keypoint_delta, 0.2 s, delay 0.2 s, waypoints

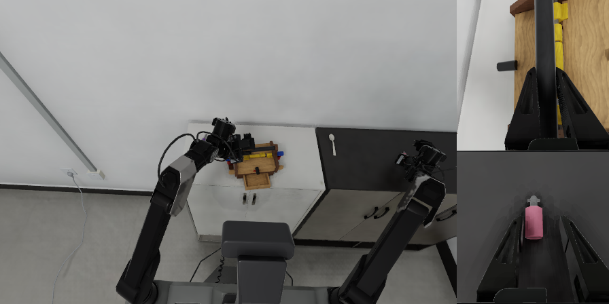R 757 909 591, 37 55 75, 90 0 -44, 35. L 78 810 557, 70 61 36, 11 41 -91, 17. Camera 927, 0 83 56, 100 0 0

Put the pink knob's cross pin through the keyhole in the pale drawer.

R499506506530500485466500516 L500505500496498510500513481
